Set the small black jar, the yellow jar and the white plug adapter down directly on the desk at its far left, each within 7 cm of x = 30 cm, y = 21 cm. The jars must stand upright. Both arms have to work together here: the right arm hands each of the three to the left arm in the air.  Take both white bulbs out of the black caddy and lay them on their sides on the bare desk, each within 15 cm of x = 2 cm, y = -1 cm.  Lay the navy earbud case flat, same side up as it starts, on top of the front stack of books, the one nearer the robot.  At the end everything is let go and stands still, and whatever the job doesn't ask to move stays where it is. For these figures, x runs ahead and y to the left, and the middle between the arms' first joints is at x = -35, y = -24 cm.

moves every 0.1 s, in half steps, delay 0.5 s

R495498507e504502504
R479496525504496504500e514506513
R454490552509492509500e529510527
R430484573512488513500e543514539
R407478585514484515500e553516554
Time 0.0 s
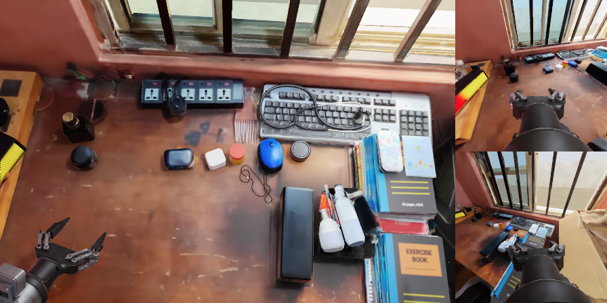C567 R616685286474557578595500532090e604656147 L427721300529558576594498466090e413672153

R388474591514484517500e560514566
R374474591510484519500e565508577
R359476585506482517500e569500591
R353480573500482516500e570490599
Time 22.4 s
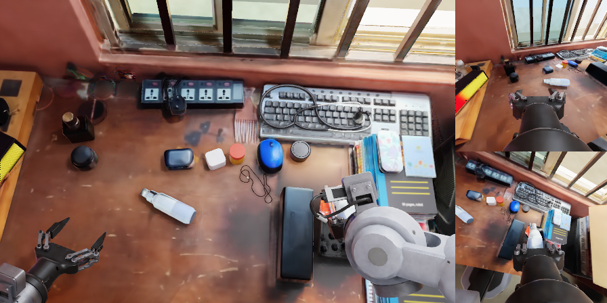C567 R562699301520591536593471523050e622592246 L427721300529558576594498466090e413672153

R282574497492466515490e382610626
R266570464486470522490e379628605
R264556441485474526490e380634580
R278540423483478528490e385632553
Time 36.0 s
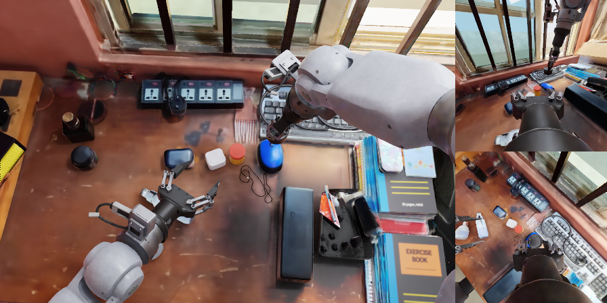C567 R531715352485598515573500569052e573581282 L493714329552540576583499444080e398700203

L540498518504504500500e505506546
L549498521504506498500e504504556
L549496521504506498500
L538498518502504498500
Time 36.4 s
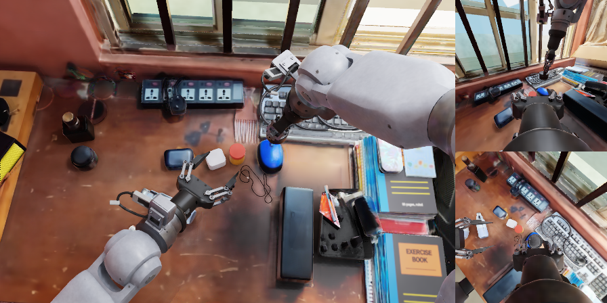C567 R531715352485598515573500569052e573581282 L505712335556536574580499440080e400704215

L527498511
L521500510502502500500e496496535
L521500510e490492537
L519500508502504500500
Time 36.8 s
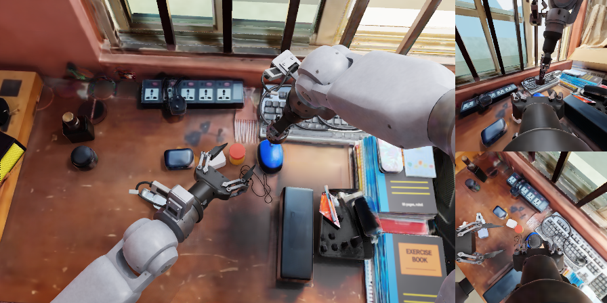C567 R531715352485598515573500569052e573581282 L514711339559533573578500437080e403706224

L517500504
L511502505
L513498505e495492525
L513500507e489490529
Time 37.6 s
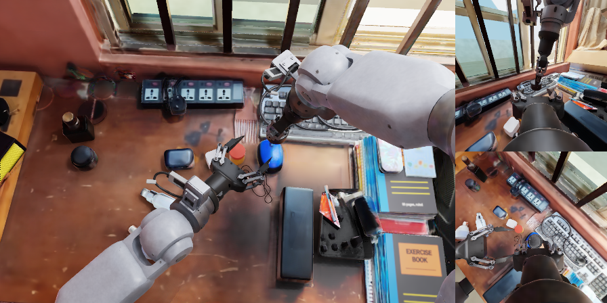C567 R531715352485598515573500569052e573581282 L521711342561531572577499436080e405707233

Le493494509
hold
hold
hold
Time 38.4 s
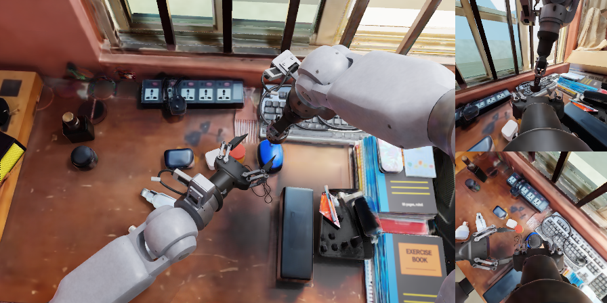C567 R531715352485598515573500569052e573581282 L523710343562531572576500435080e405706238

L521510526e507492540
L517508522
L514508517
L512506513
L509504511
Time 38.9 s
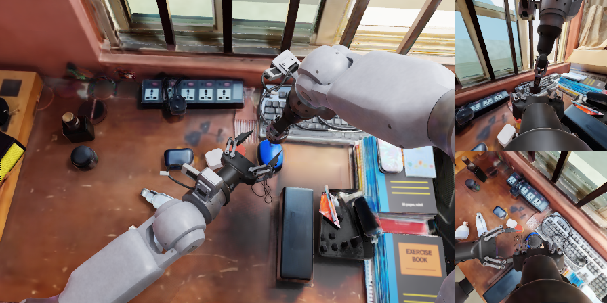C567 R531715352485598515573500569052e573581282 L527713347562531572576499435080e408707241

L509504509e497490523
L509502509e493488527
L507504509
L505504509
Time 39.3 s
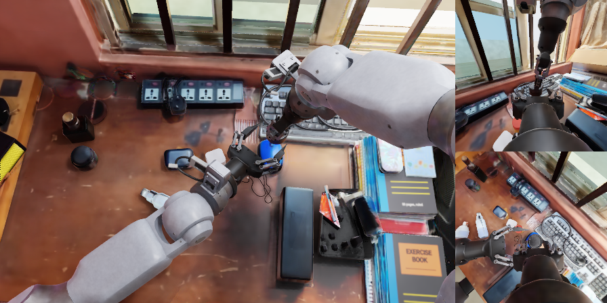C567 R531715352485598515573500569052e573581282 L531715351562531572576499435080e410706247

L505502506500500500460
L502500502500502500460
L502500500500502500469
L498500502500500500487
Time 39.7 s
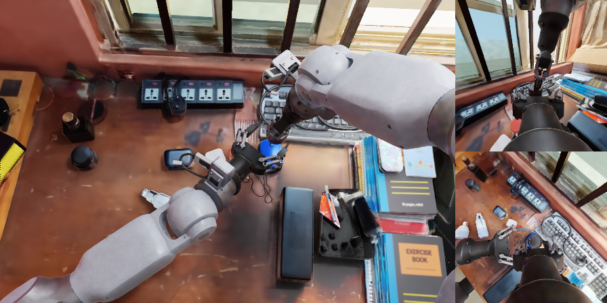C567 R531715352485598515573500569052e573581282 L532715353562531572576500435080e410705250

L498500500500498500487
L498500500500498500487
hold
hold
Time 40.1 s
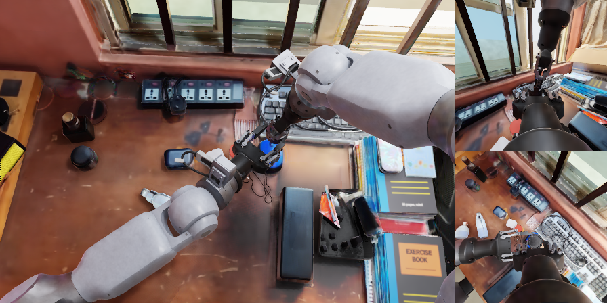C567 R531715352485598515573500569052e573581282 L533716353563531572575499434051e411705251

hold
hold
R500500500500500500514
R500500500500500500513
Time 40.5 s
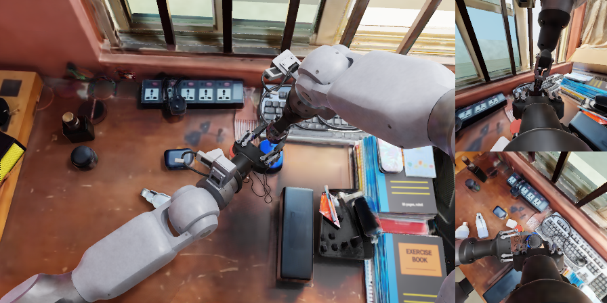C567 R531715352485598515573500569052e574581282 L533716354562531572576499435051e411705251

R500500500500500500510
hold
hold
hold
hold
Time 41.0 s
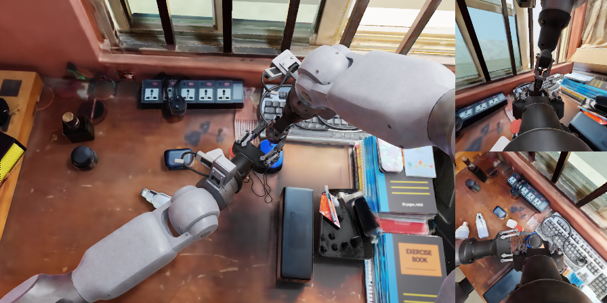C567 R531715352485598515573500569061e574581282 L533716354562531572576499435051e411705251

R504478496
R507458493
R511424491
R513404486
R507434495e488458463
R500480500e483482488
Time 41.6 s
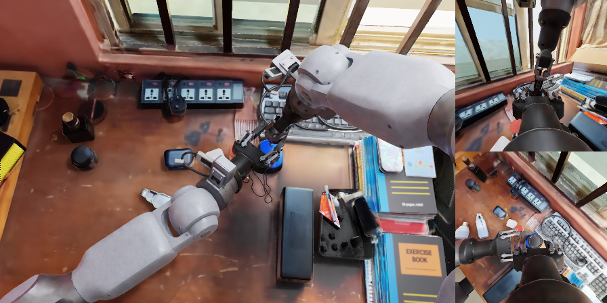C567 R531714351485598515573500569063e574579280 L533716354562531572576499435051e411705251

R502504496
hold
hold
hold
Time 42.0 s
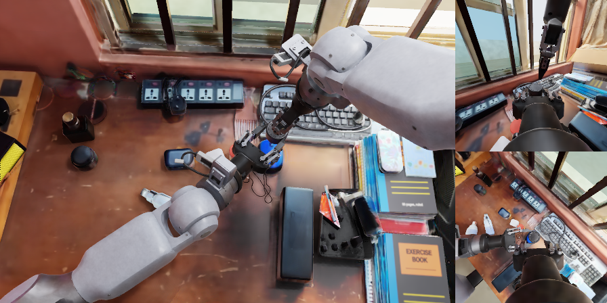C567 R533699350485598516573500568063e575573274 L533716354562531572576499435051e411705251

L491500509500498500490e496496504
L468500536502488502490e493492511
L432500572504476502490e488486519
L399500598502466502490e485480526
L359500619502454502490e480474533
L326490631504444502490e476468537
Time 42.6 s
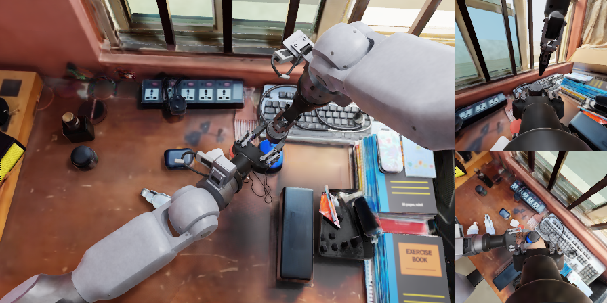C567 R534699350485598515573500569063e574571273 L532716354562531572576499435051e410704251

L295488628504438504490e474462539
L272484615504432502490e474460539
L255482593502428502490e474458535
L250478565502428502490e474456533
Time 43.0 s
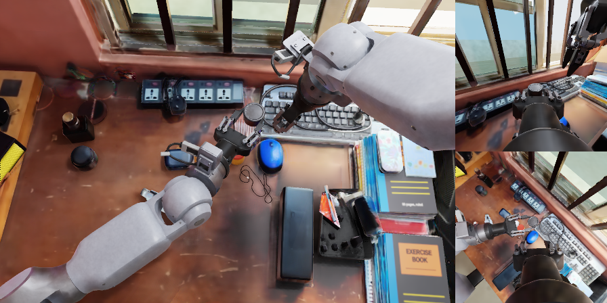C567 R534699350485598515573500569063e574571273 L512716373542530586590500456051e407701255

L255472538502430500490e473456529
L274474512500434500490e475458525
L304476494500442498490e480464520
L343480482500452498490e484470516
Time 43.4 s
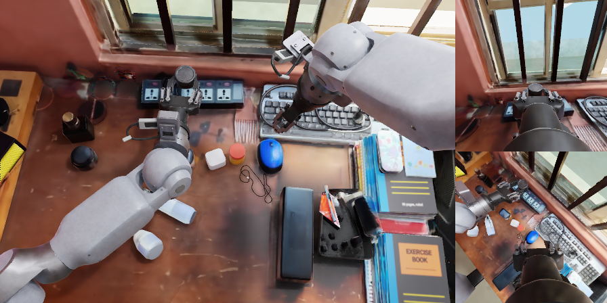C567 R534699350485598515573500569063e574571273 L464714396495529596600502505051e402693262

L383484479500462498490e487476512
L434488487500478498490e493484509
L477494495500492500490e496494504
L496498498
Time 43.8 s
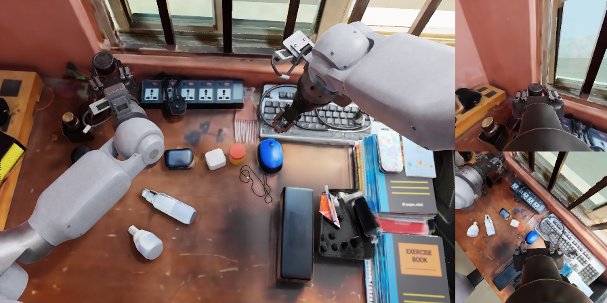C567 R534699350485598515573500569063e574571273 L417710399451530582586501551051e398686267

hold
hold
hold
L496506504500498500490e504500504
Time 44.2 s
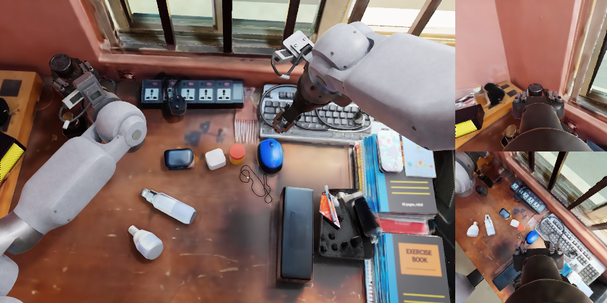C567 R534699350485598515573500569063e574571273 L401708395438531572575500566051e396682269

L487526512500492498490e516504514
L476552519500484496490e533508526
L468570522498478496490e548510535
L462580518496476498490e557510540
L461578515498476500490e561506541
L463568508498476502490e561502541
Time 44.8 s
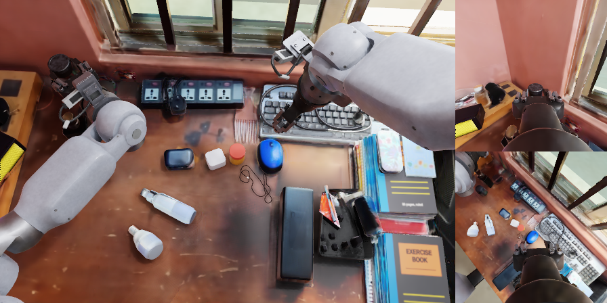C567 R534699350485598515573500569063e574571273 L400710396436531570573499568051e398682271

L468552504498478504490e559500538
L474536501500482504490e548498531
L482520498500488504490e530498519
L492508499e511498507
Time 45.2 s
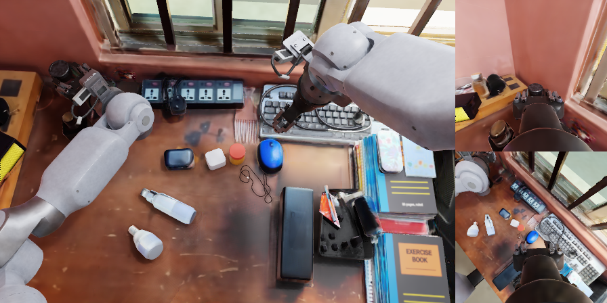C567 R534699350485598515573500569063e574571273 L393724400426533559562498579051e408684278

hold
hold
hold
hold
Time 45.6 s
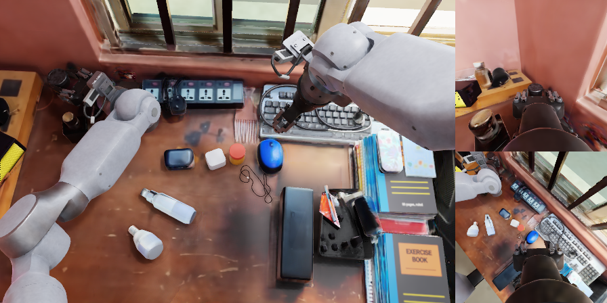C567 R534699350485598515573500569063e574571273 L389732401419531550552499585051e416684284

L500530500
L500560500498502500490
L500548496
L495532493
L498524498
L500518498500500500514
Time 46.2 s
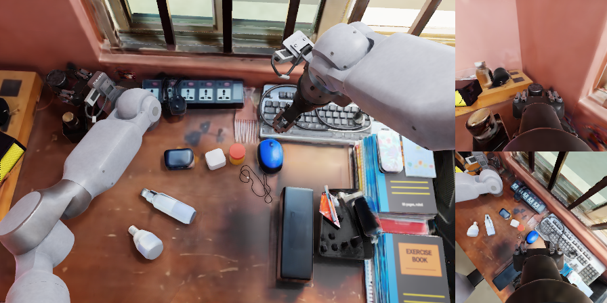C567 R534699350485598515573500569063e574571273 L388733401418530549551499586051e418684285

L498510498500500500513
L498504498500500500510
hold
hold
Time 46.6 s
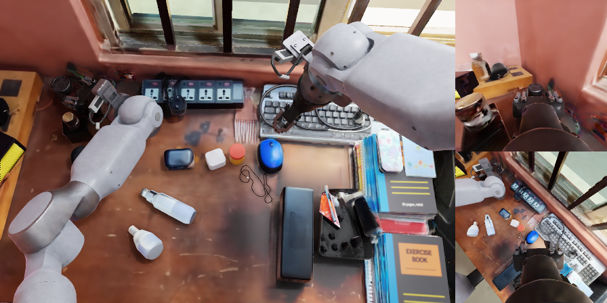C567 R534699350485598515573500569063e574571273 L388742401418531549551500586051e422686285

hold
hold
L500476500
L502448500
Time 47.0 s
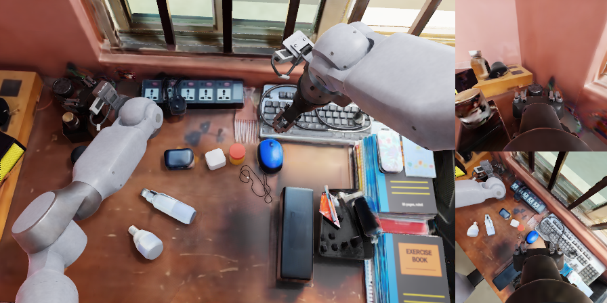C567 R534699350485598515573500569063e574571273 L388742401418531549551500586062e423686285

L504424504500502500500
L511412505502506498500
L522412499502514498500e440494471
L534416494502522498500e435498461
L543426485502528498500
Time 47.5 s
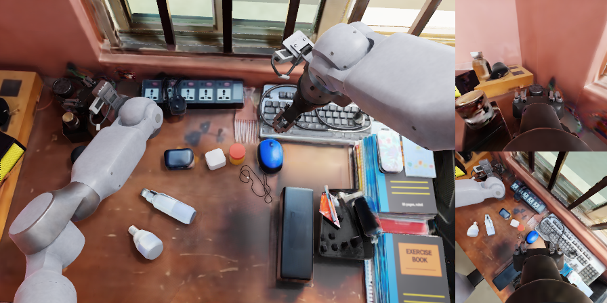C567 R534699350485598515573500569063e574571273 L388739400418531548551501586062e419685284

L547424485502530498500
L548428482502530500500
L549430484502530500500
L529460491500518498500
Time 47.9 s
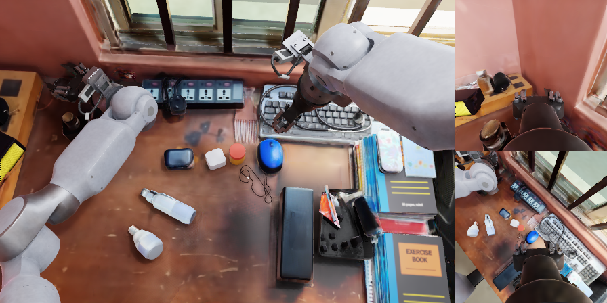C567 R534699350485598515573500569063e574571273 L391721399423531555558501581062e408682280

L512484497e497506490
Le506510495
hold
hold
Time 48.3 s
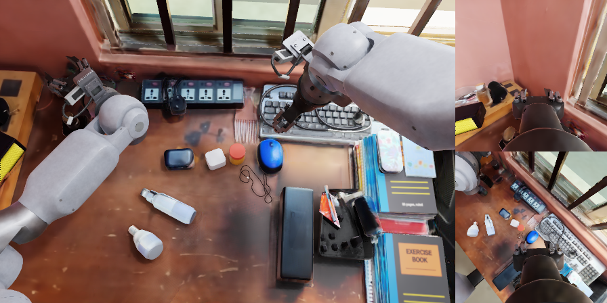C567 R534699350485598515573500569063e574571273 L399707396436531570574501567063e397680273

hold
R494508499500496500500e501506506
R478532499500484500500e506524521
R457560497500472502500e515550543
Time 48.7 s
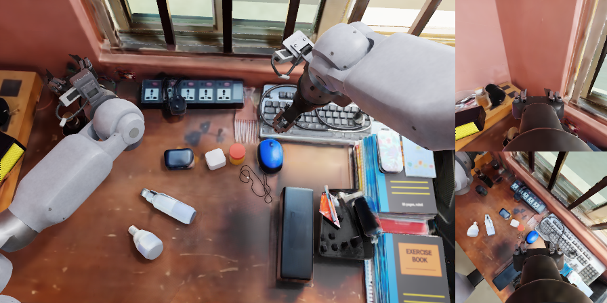C567 R534699350485598515573500569063e574571273 L401705395438531572575500566063e394680270

R439580497500464504500e523572556
R429588496503460506500e525586558
R423586493503460510500e524592554
R428576490503466512500e523588544
R445558494503474510500e520572532
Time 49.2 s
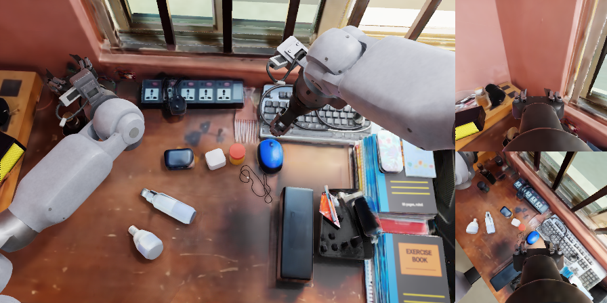C567 R530706349484598514564500577063e575577278 L401705395438531572575500566063e394680270

R466534498501486506500e512546519
R484510504e505518507
R496498504
R503496506
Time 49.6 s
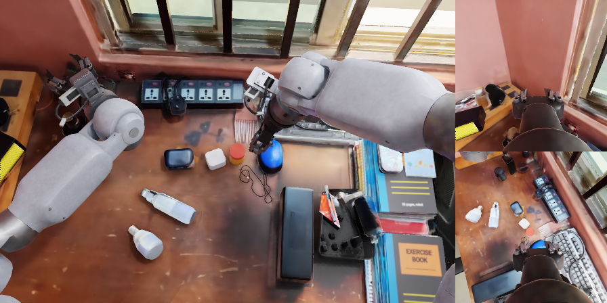C567 R517721348477597511542500591063e579591287 L401705395438531572575500566063e394680270

R502498504
R502498504
R502498504
R500498504
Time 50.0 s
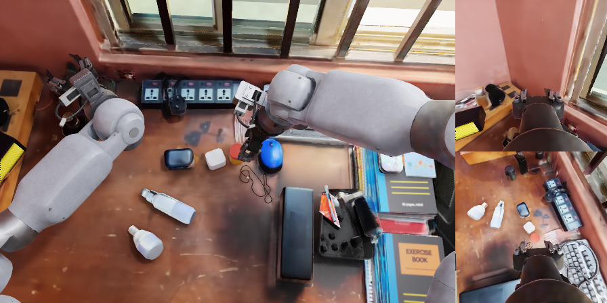C567 R511728346472596509533501594063e581600291 L401705395438531572575500566063e394680270

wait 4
R496512502
R494522503
R490530499500498502500
R490530499
R492532499e481512510
R492532501e479512510
R494532501
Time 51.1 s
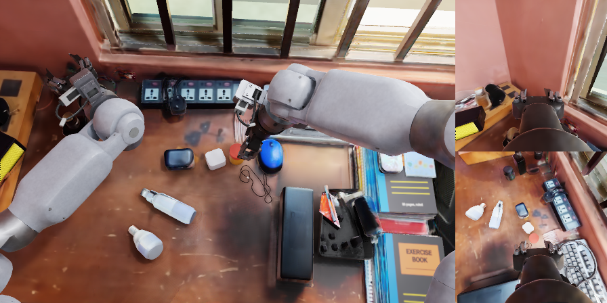C567 R511729348473596510534500594063e581600291 L401705395438531572576500566063e394680270

R494526499
R496514498500500500462
R498504498500500500462
R500502498500500500473
